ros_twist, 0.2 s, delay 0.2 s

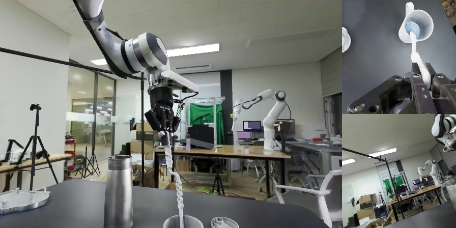R 523 -108 295, -25 -26 -93, -92 36 15, 13. Camera 86 -321 333, 91 41 8, 42 -91 0

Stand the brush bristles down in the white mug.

twist: {linear: {x: -0.002, y: 0.000, z: 0.003}, angular: {x: 0.00, y: 0.00, z: 0.02}}
gripper: {position: 0.000}
